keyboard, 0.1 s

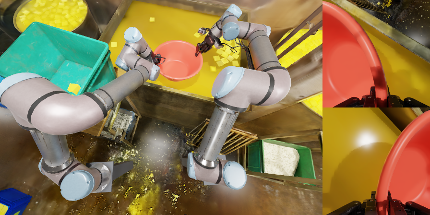R 282 734 672, -38 92 -9, -87 -39 -32, 18. L -16 735 566, 36 92 16, -88 39 -29, 17. Camera 953, 2 94 34, 100 -3 0

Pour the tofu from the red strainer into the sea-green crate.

R> d3 f5 w2 x18 L> d3 f5 w2 x17
